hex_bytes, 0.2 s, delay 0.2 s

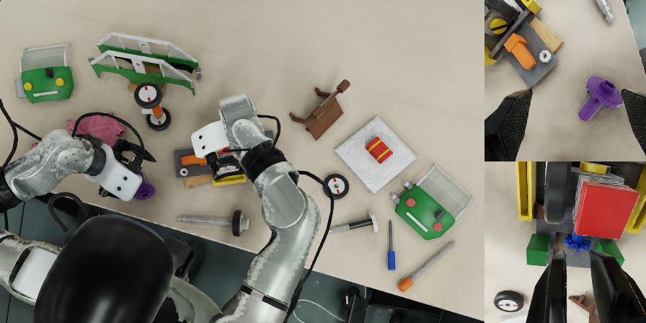R 7 854 299, 8 100 1, -28 1 96, 18. L -188 843 235, 55 83 -1, -51 32 -80, 70. Camera 928, 0 95 30, 100 0 0

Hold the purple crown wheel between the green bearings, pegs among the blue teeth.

800800800800800800C918038427F97B577B8EC1D1
